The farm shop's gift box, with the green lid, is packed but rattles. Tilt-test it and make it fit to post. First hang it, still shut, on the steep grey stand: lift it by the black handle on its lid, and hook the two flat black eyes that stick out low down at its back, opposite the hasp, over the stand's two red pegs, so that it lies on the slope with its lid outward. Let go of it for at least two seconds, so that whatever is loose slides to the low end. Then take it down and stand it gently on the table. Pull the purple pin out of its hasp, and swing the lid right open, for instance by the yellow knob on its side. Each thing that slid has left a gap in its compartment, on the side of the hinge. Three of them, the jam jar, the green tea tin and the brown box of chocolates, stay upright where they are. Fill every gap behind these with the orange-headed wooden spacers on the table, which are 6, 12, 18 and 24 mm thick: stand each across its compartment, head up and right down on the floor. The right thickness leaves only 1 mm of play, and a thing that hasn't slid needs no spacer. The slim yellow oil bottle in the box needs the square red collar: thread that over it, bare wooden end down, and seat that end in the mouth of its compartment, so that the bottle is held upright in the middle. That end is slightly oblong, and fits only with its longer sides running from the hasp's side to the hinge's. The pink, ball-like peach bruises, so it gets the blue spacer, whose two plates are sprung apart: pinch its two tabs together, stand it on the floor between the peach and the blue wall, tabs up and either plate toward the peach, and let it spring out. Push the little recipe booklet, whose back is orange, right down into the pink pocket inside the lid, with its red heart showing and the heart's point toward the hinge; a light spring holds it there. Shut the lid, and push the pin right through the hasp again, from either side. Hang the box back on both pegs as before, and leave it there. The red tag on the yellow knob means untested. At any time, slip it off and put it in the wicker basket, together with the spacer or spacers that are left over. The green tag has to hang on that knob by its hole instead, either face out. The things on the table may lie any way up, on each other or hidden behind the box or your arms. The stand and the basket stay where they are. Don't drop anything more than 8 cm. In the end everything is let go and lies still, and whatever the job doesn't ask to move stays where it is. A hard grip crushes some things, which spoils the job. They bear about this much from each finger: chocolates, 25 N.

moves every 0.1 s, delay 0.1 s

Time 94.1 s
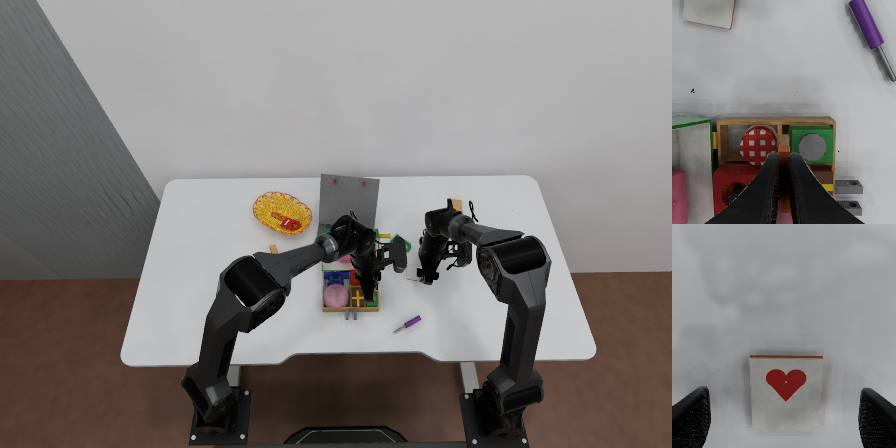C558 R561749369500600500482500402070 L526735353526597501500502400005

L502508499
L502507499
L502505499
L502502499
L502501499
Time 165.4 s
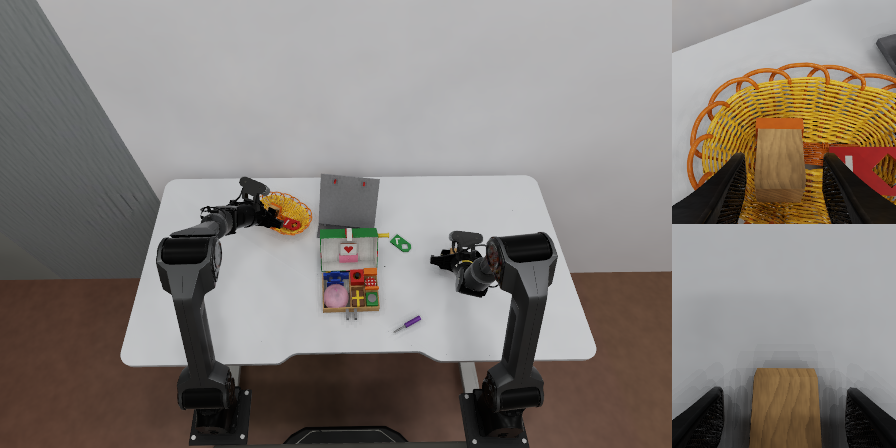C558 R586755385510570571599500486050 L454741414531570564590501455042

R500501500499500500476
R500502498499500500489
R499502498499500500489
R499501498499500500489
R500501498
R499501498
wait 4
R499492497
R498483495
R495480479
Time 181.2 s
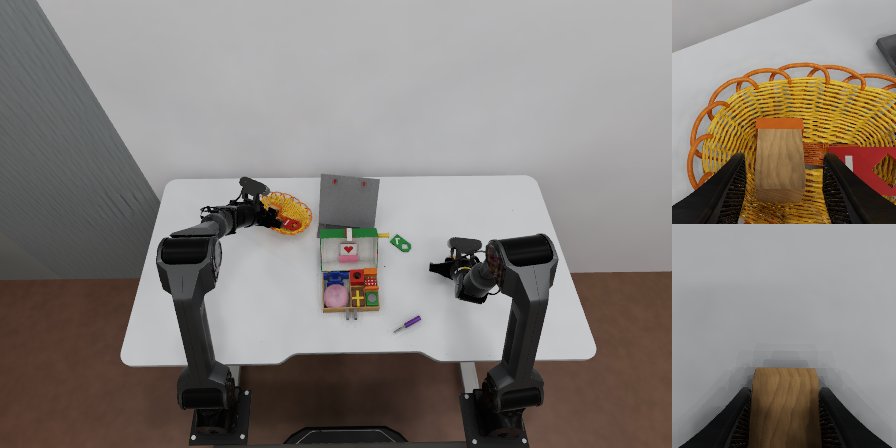C558 R585755379510572568599499486031 L454741414531570564590501455042

R500500502
hold
hold
hold
hold
R500500500500501500514
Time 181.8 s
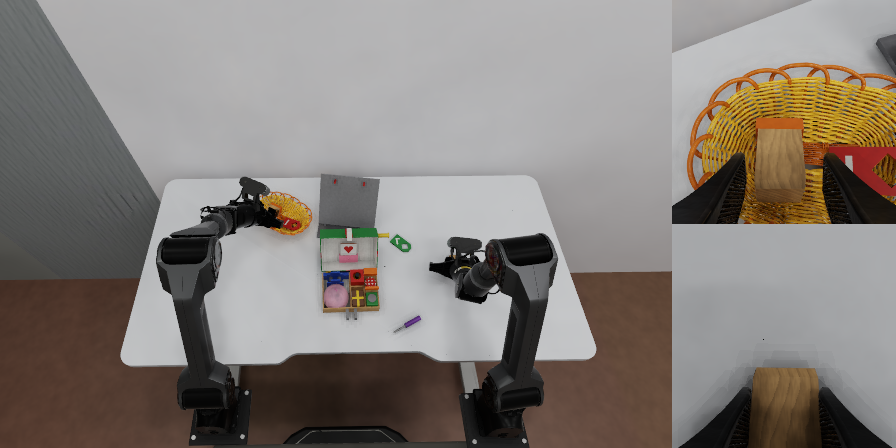C558 R585755379510572569599499487031 L454741414531570564590501455042

R500500500500501500512
R500500500500500500508
hold
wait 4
R498492492
R496485484
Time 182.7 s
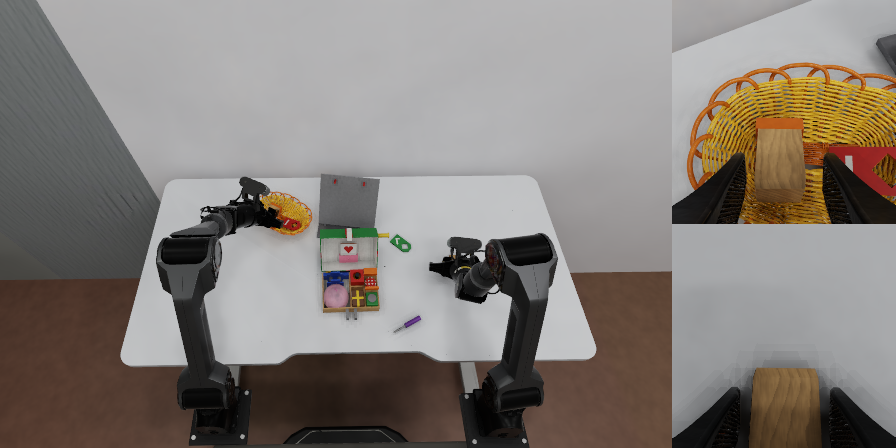C558 R585755379510572569599499487041 L454741414531570564590501455042

R496483483502500500517
R497486486503500500517
R498491492503500499508
R499493497
R499495499
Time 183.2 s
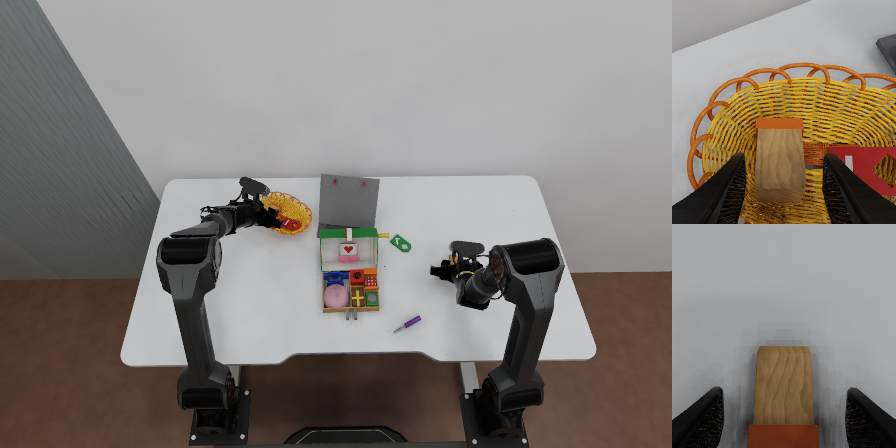C558 R584751375511571570599499486057 L454741414531570564590501455042

R499496498
R499496498
R499497498
R500497499
hold
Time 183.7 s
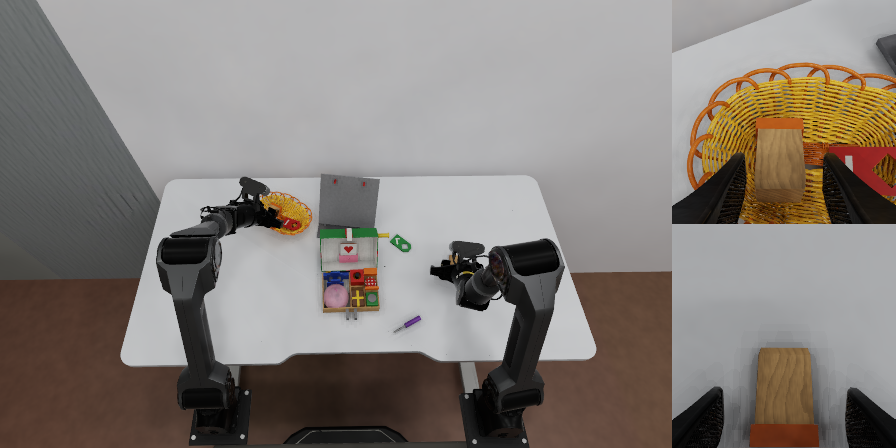C558 R584750375511570571599499486057 L454741414531570564590501455042

hold
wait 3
R501505505499500500500
R502510509498499501500
R502513513
R503515512
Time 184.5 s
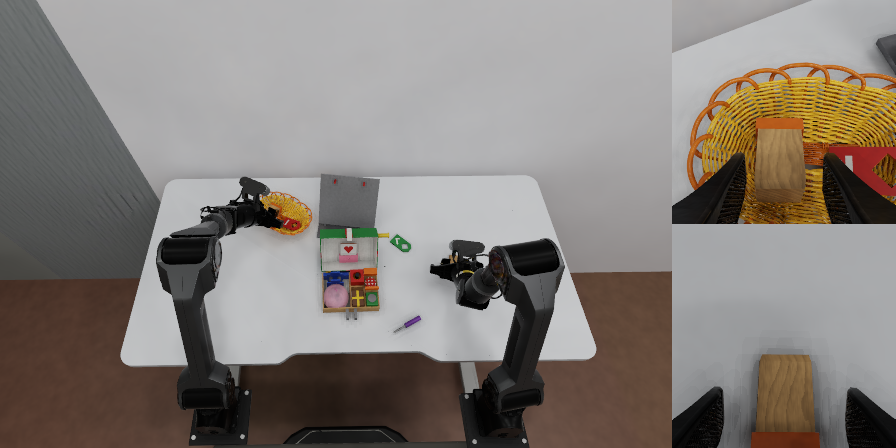C558 R584751376511569571599499486057 L454741414531570564590501455042

R502514509
R501513507
R500510504
R501507502
R501506501
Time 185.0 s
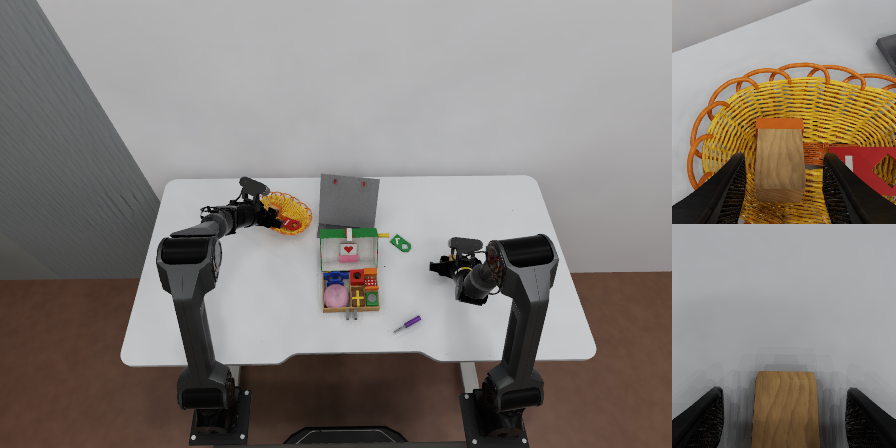C558 R585754379510570571599499487057 L454741414531570564590501455042

R501506501
R500506501
R500506501
R500505500499500500461
R500503500500500500461
R500501500500500500475
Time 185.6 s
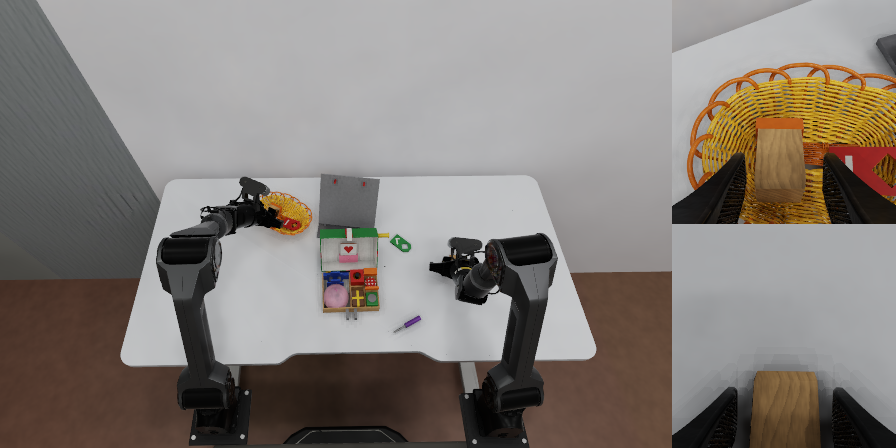C558 R585755380510571570599499487037 L454741414531570564590501455042

R500500500500500500489
R500500500500500500489
R500500500500500500489
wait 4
R499490497
R498480495
R496479477
R494483460
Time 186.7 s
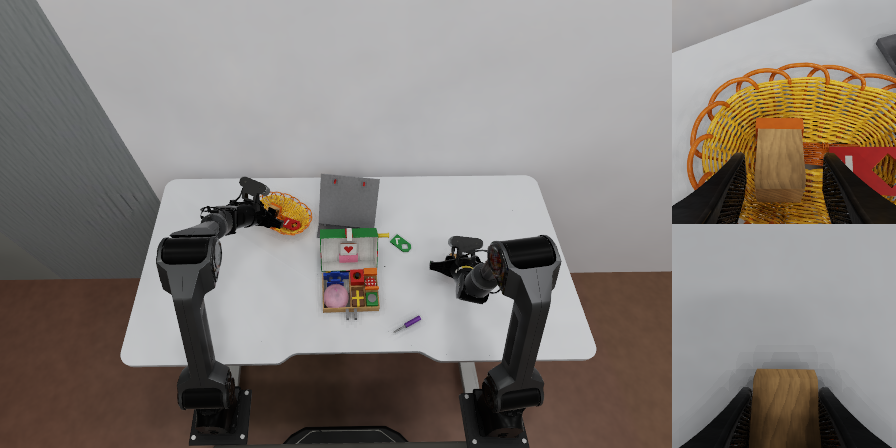C558 R584752379510570570599500487030 L454741414531570564590501455042

R494499458
R495510466500500499490
R497512483
R499514492
R500508497
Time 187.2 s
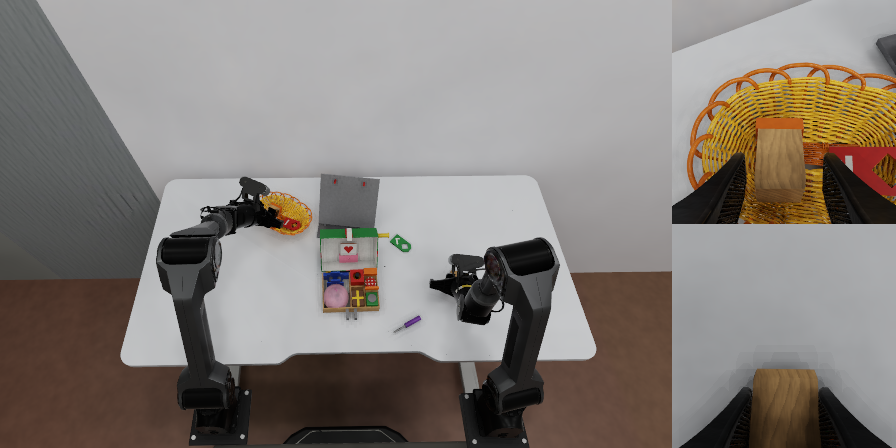C558 R583754366510572569599499486030 L454741414531570564590501455042

R499503498
R499500498
R499500497
R498500497
R498500497
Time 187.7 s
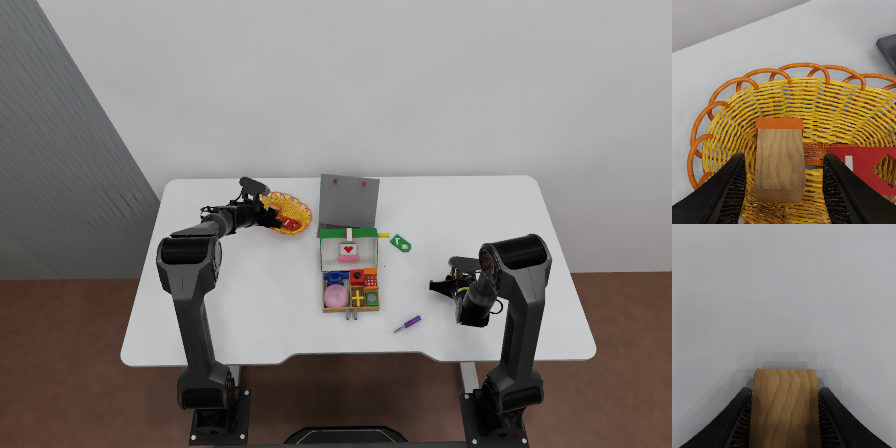C558 R583755366511571570599499486030 L454741414531570564590501455042

R499500498
hold
hold
hold
hold
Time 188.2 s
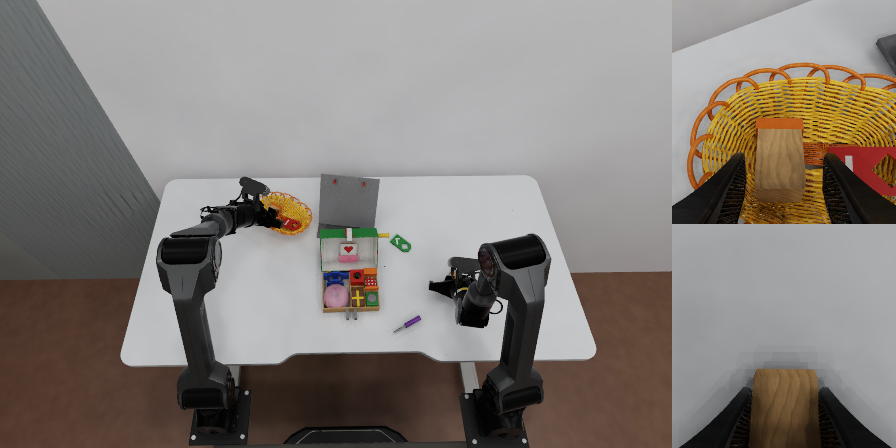C558 R583755366511570570599499486030 L454741414531570564590501455042

hold
R500500500499500500514
R500500500499500500512
R500500500499500500508
hold
hold
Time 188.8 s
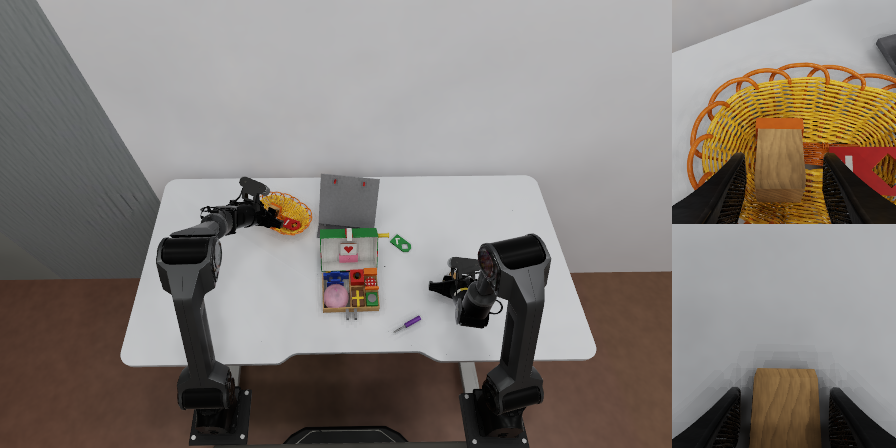C558 R583755366511571570599499486041 L454741414531570564590501455042

hold
hold
R500498501
R499491494500500501500
R499483486499501502500
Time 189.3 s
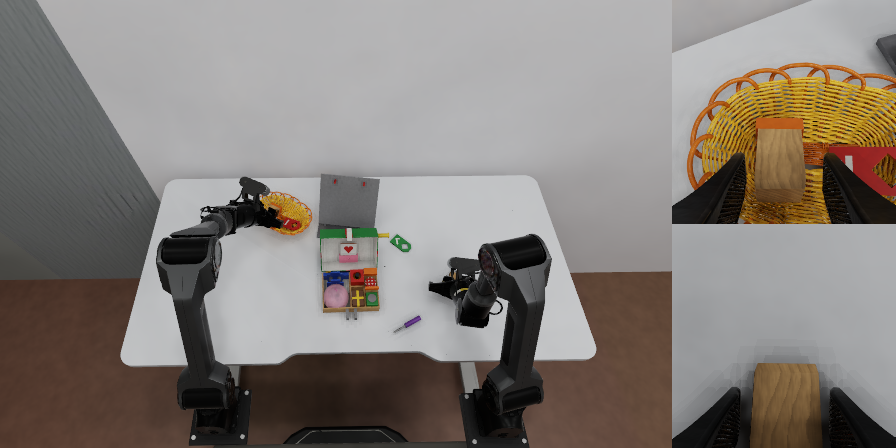C558 R583755365510571569599499486041 L454741414531570564590501455042

R500475486496503508500
R500472488492505513500
R502475495486505515517
R501479503482503515517
R501489510474499510508
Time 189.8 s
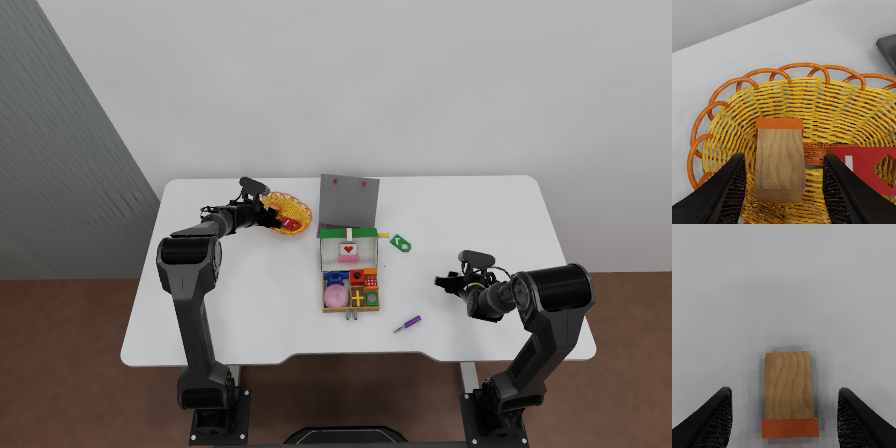C558 R582744361503579562598512481053 L454741414531570564590501455042

R502498511467496505500
R502507507465494499500
R503515502465494496500
R505518497470495494500
R504516496475495494500
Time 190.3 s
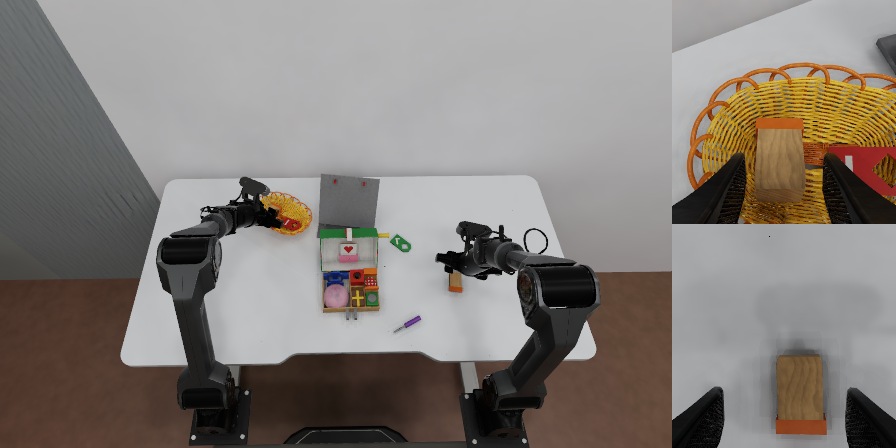C558 R582744366496597524598509482057 L454741414531570564590501455042

R503513496482496495500
R502511498486497495500
R502508499491498497500
R501505499495499498500
R501503499497500499500
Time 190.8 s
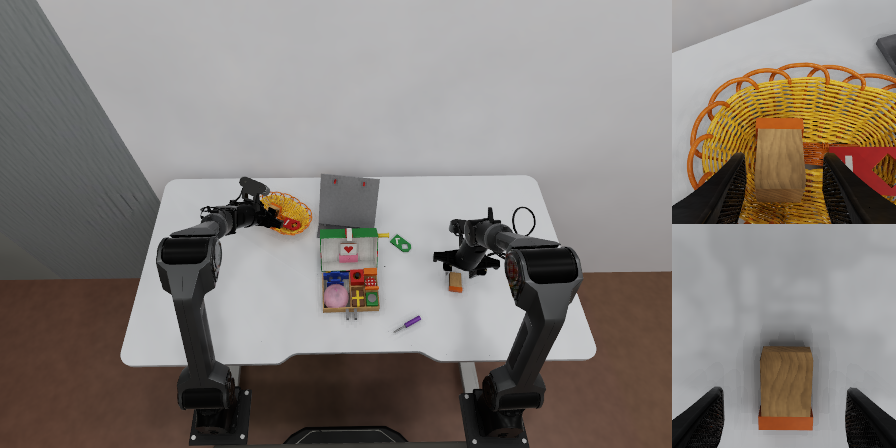C558 R583748366501600504599500486057 L454741414531570564590501455042

R501503500
R501503501
R501503501
R501502500
hold
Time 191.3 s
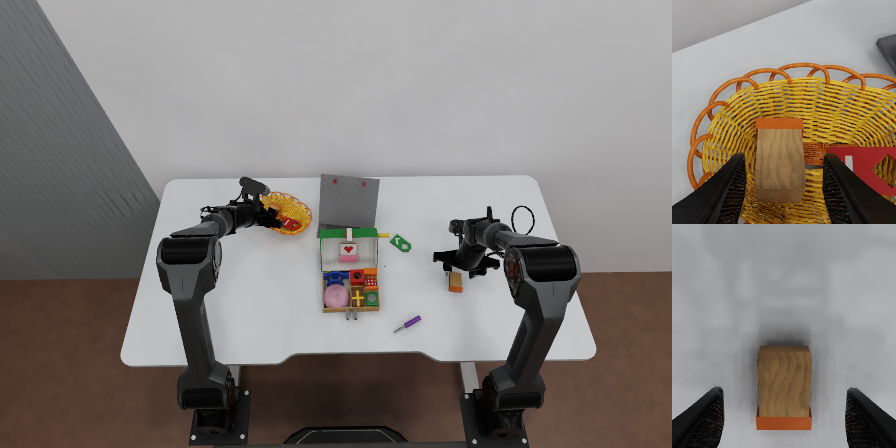C558 R583748366501600502599499486057 L454741414531570564590501455042

hold
hold
R500508502
R501515504500500502500
R501518504
R499516505
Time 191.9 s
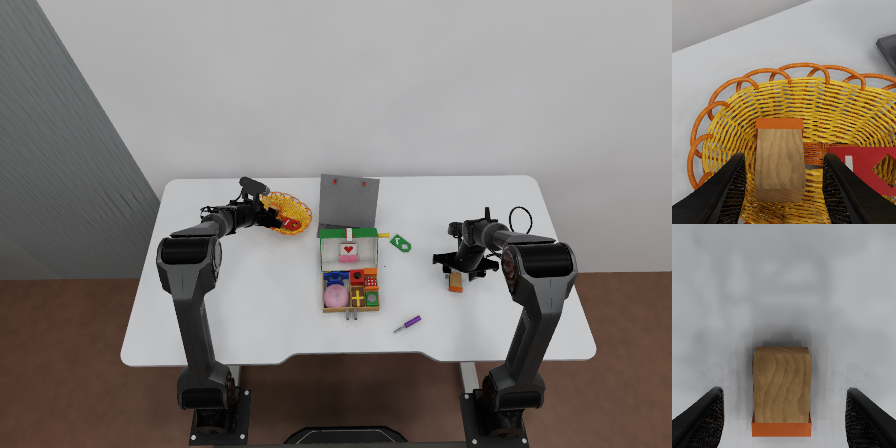C558 R583752365502600499599498486057 L454741414531570564590501455042

R500512505
R500509504
R500505503
R500503502
R500502502
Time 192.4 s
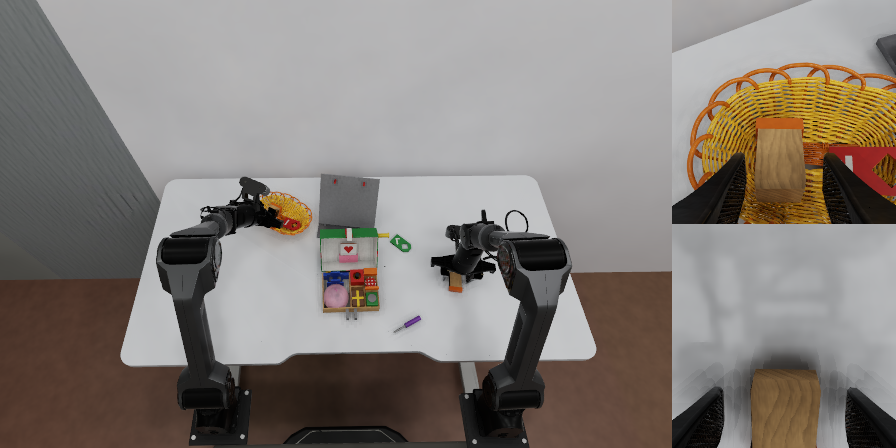C558 R583756366501600500599499487057 L454741414531570564590501455042

R500501502
hold
hold
hold
hold
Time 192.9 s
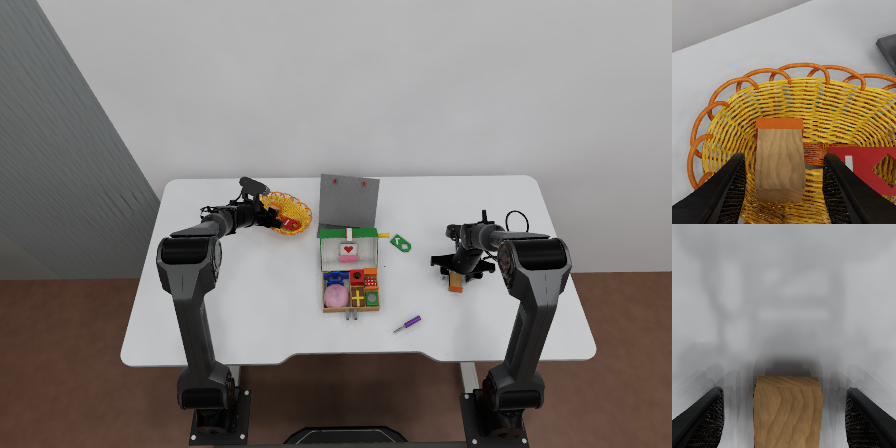C558 R583756367500600501599500487057 L454741414531570564590501455042

hold
R501500499500500500462
R500500499500500500462
R500500500500500500476
R500500500500500500489
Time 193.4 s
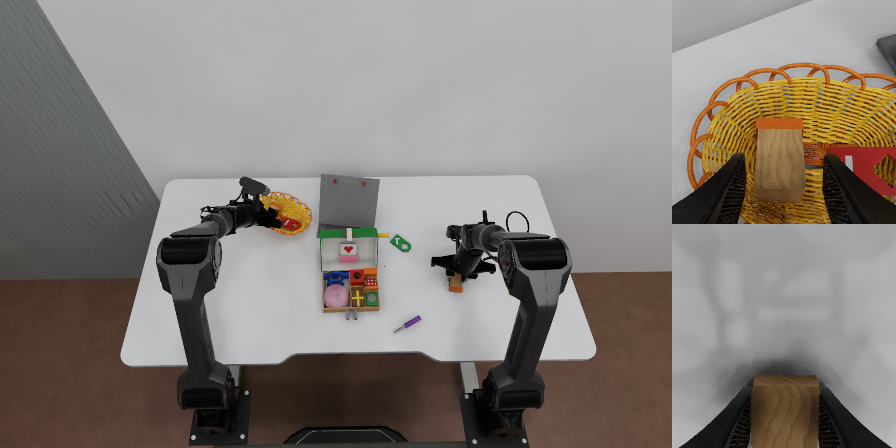C558 R583756366500600501599500487030 L454741414531570564590501455042

R500500500500500500489
R500500500500500500489
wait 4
R496488499500501500490 L503495496502504507500
R492476498499501501490 L505490492503509515500
R471467494497506506490 L511480481507518528500
R452462492496510510490 L519473471510526537500
R433461491495513513490 L527468459513530539500
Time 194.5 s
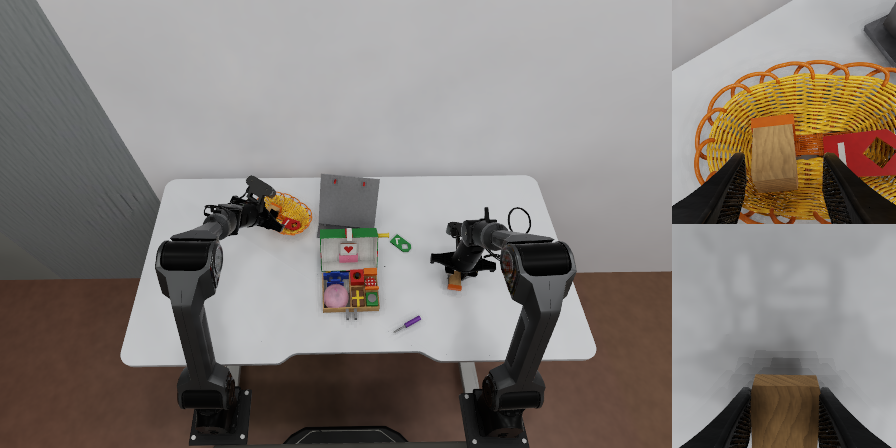C558 R579750365497600500599503483030 L456736410526572564581519445042

R425461490494515515490 L531466453515531537500
R421461488493517516490 L534467449517530531500
R421460488493517516490 L537468448518530526500
R421459487493517516490 L537470447519530522500
R421459487493517517490 L535471446521531521500
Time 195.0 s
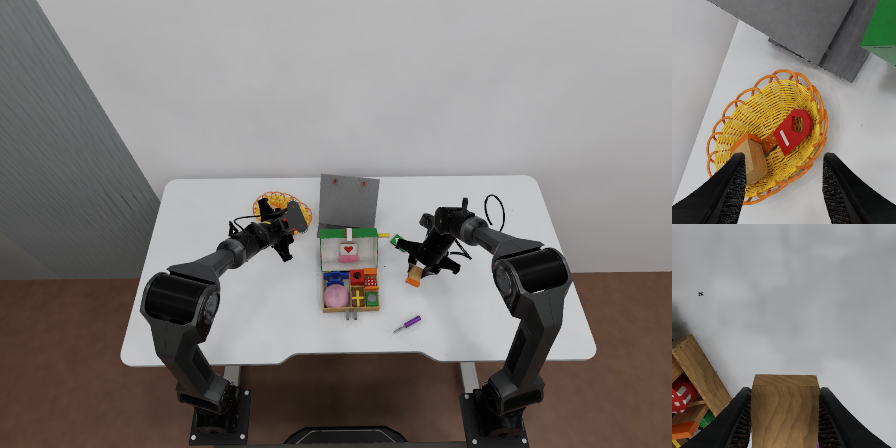C558 R549737361477597494590520462030 L472723388524570567533560427042

R424460488493517516490 L536473445523533519500
R427461488494516515490 L538473445524535516500
R438466490495513513490 L541475445526537513500
R447469491496511512490 L542477444527538512500
R461475494497508509490 L538483451526537510500
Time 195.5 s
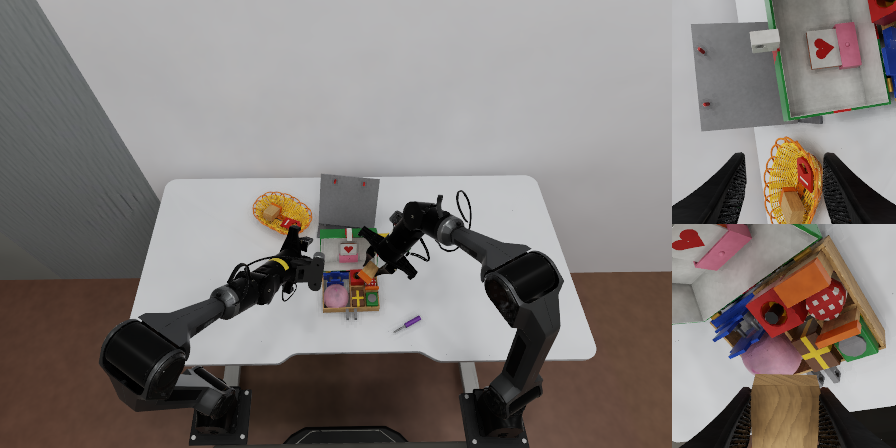C558 R520724357457590494574531441030 L487713364543557570480582446042

R471480496498506507490 L534488457525535509500
R483486498499504504490 L527493467521530508500
R490490500500502503490 L522496474518526507500
R494492501 L515498483512519504500
R495493501 L512498488509514502500
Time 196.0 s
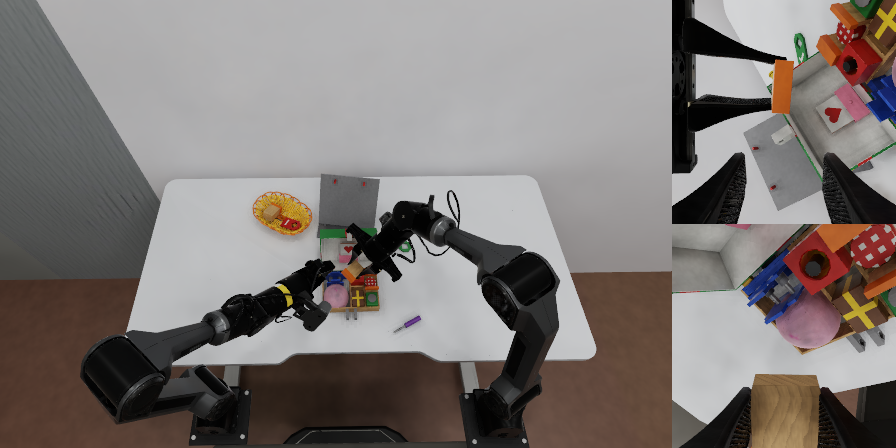C558 R513720356452587494568533435030 L498710349565546561452587486042

R495493501 L508498493505508500500
R495493501 L505499497502504499500
R496494501 L503500499
R497495500 L502500499
R498496500 L502500499
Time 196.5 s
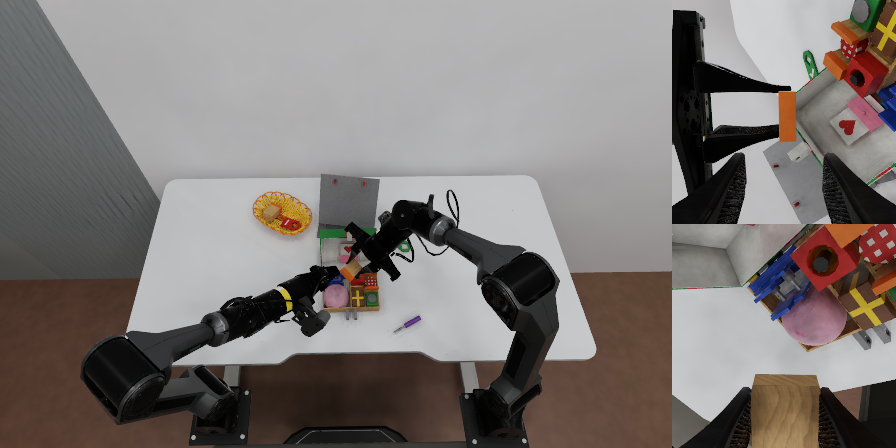C558 R511719356451587494568534435030 L499710347570544557449586496042

R499498500 L502500499
L502501500
hold
hold
hold
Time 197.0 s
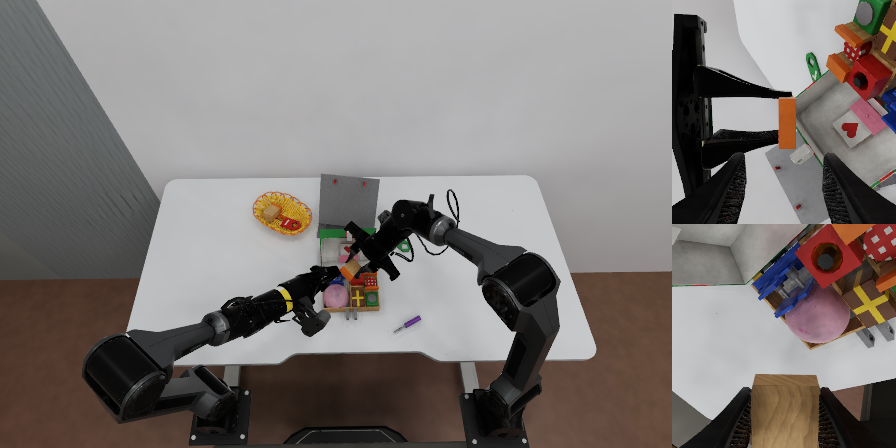C558 R511719356450587495568535435030 L500710346571543557450587497042

hold
L506504504
L512508509499500501500
L514507512
L515502513
L513499511
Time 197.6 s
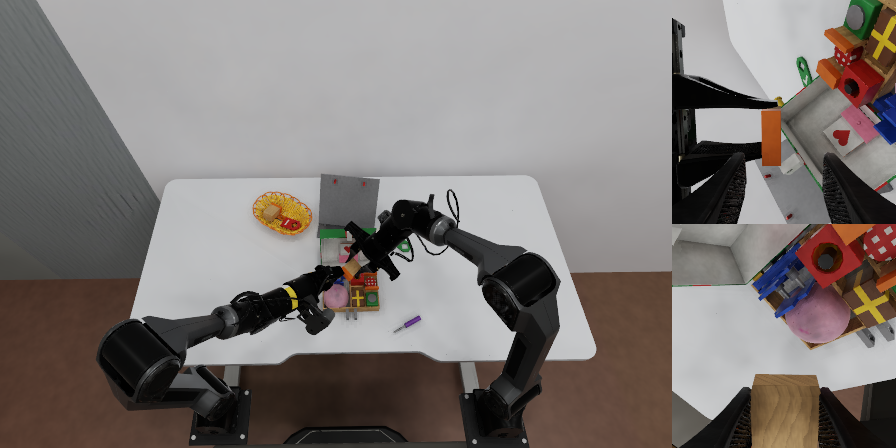C558 R511719356450587495568535435030 L502714349569545556449586494042

L511498508
L507496505
L505495504
L504495503
L504495503
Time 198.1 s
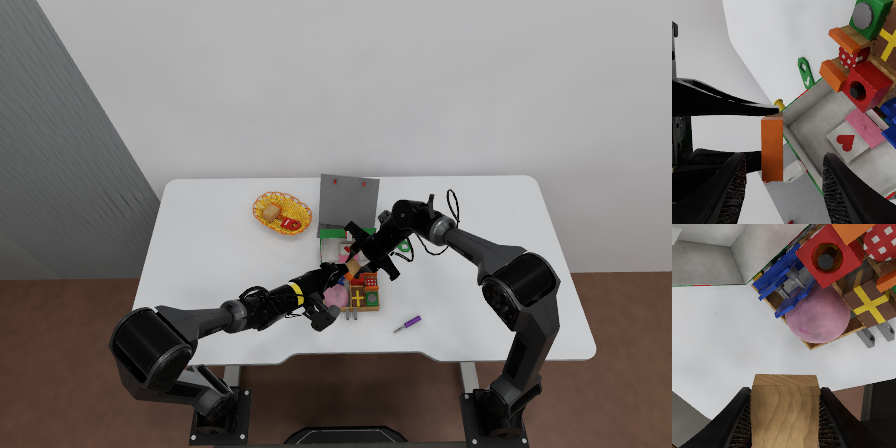C558 R511719356450587495568535435031 L505715350570545556449586494042

L504494502
L503494502
L502495502
L501497501
L501498500501500500460
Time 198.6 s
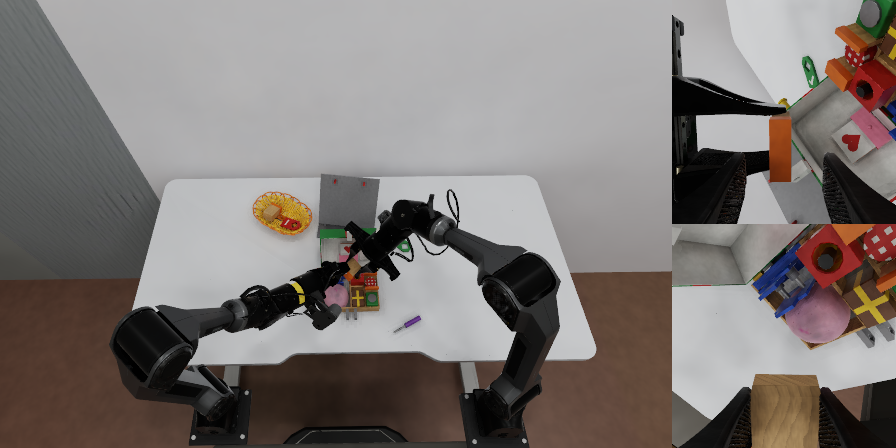C558 R511719356450587495568535435031 L505714351570544556449586495042

L500499500501500500460
L500499500500500500472
L500500500500500500489
L500500500500500500490
L500500500500500500490
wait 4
R500500500500500499514
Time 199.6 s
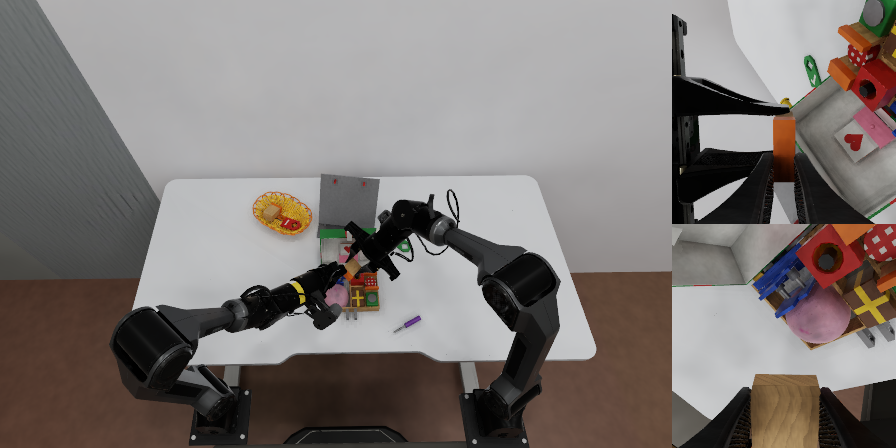C558 R511719356450587495568535435031 L506714351570544556450586496011

R500500500500500499513
R500500500500500500509
hold
hold
hold
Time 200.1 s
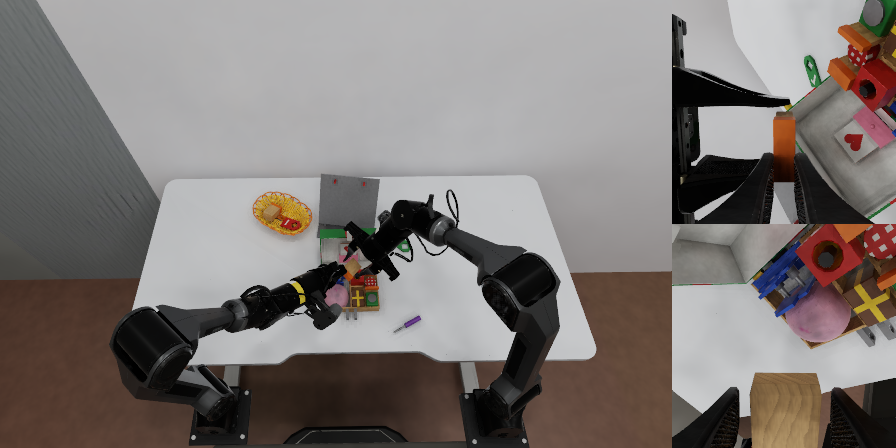C558 R511718356450587495568535435042 L506714351570544556449586496011

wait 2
R510490501500500499500
R519480502500501499500
R539482500498508498500 L501504501492495501490
R556489497495514497500 L503507502484491502490
R572503493492521495500 L504514508471482503490
R579513490491525495500 L504518513462475503490
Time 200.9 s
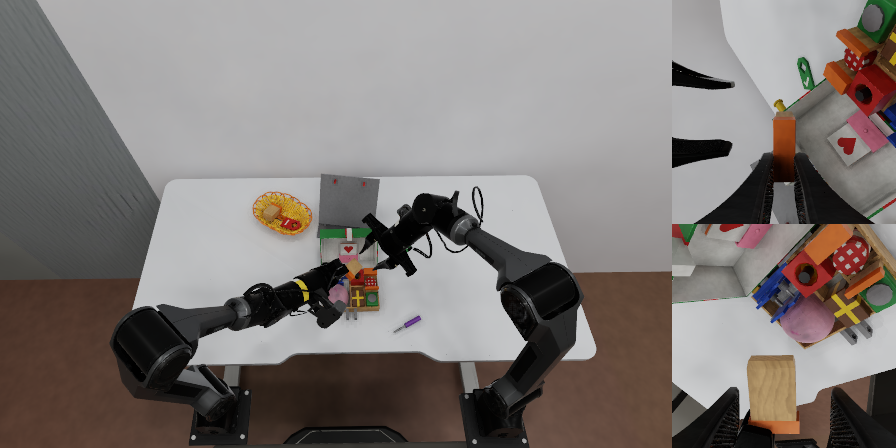C558 R523712357450587500561535429042 L507714352566550556449585485011

R578517488490525495500 L505520507456470504490
R575517488491524495500 L506521497453469504490
R564514490492520495500 L504521494453468505490
R554512490493516496500 L503520496453467505490
R539509491494512497500 L503519496456468506490
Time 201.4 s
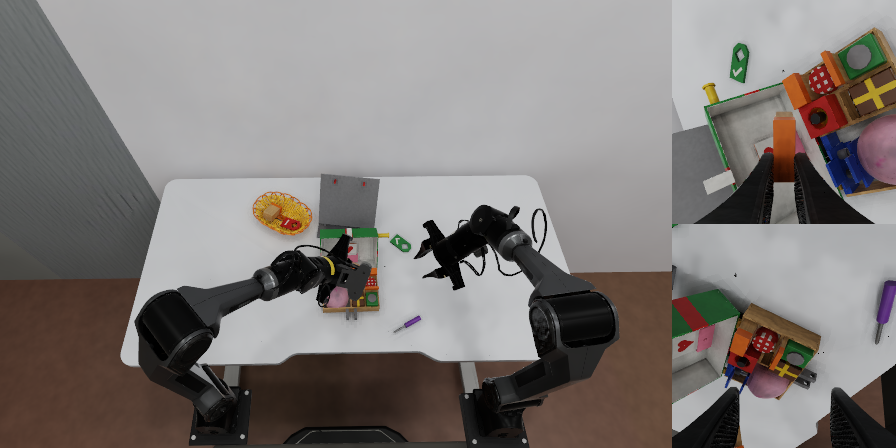C558 R553716354457590507535524409042 L511719356544581540465556425011

R529507491495508498500 L502518497458469507490
R516505493496504499500 L500516497463474507490
R508504493497501500500 L499514496468478506490
R504503494 L498515496478486504490
R502503494 L498517497486491503490
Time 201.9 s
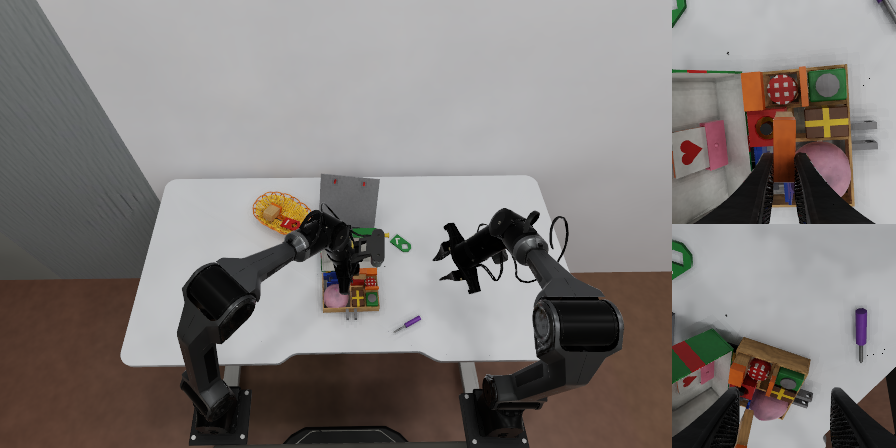C558 R562718353459591509526521406042 L513725356528596508496510401011

R502503494 L497513497493495502490
R502503494 L497508497496497501490
R501503495 L497503498497498501490
R500502497 L497503498
L497503498
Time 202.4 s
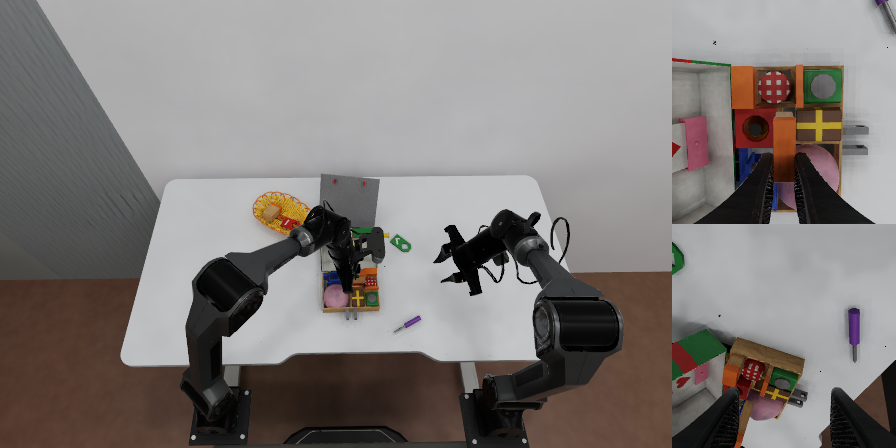C558 R563718352459591507526519405042 L513728356527596503502503400011

L497503498
L497502498
L498501498
L498501499
hold
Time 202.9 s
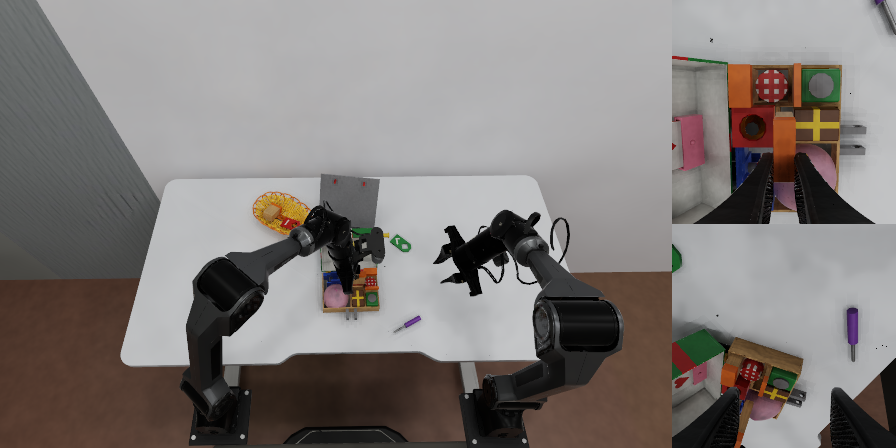C558 R563718352459591507526519405042 L513728356526596502503501400011

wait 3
L501506499
L501513498
L500517498
L500517500
L501514501
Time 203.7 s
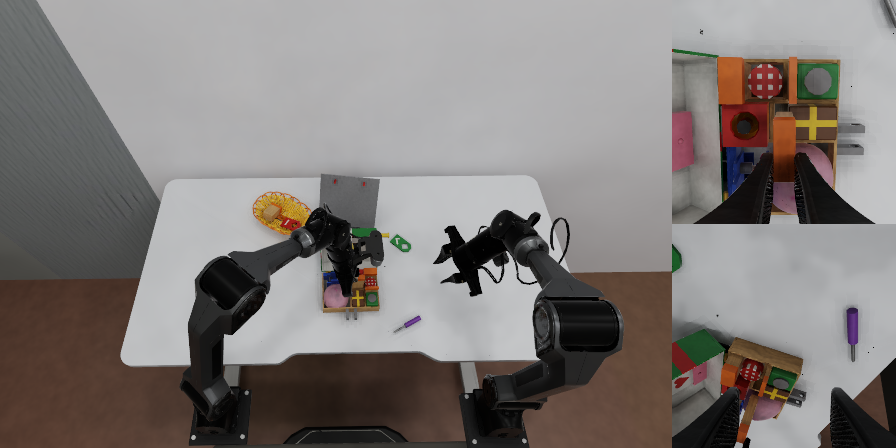C558 R563718352459591506526519405042 L513732355525597500504499400011

L501511502
L501511502
L501510502
L500509502
L500506501
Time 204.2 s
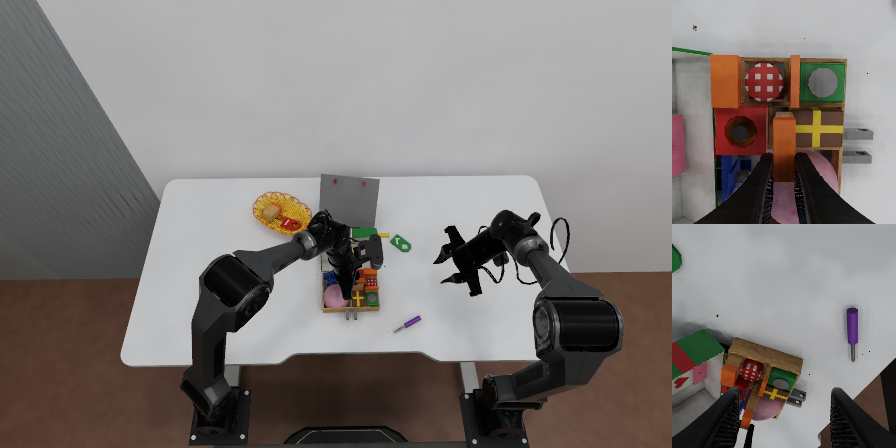C558 R563718352459591506526519405042 L513736355525597500504499400011

L500505501
L500505500
L500506500
L500505500
L500504500
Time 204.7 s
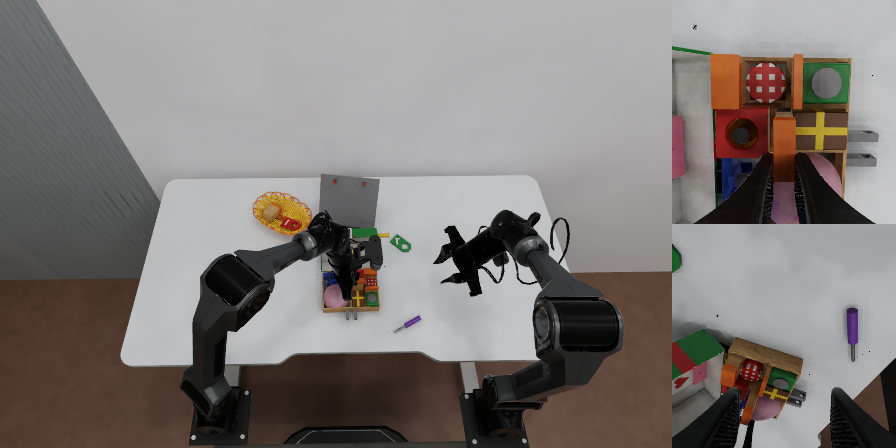C558 R563718352459591506526519405042 L513737355526597501504500400011

L500503500
L500503500
L500503500
hold
hold
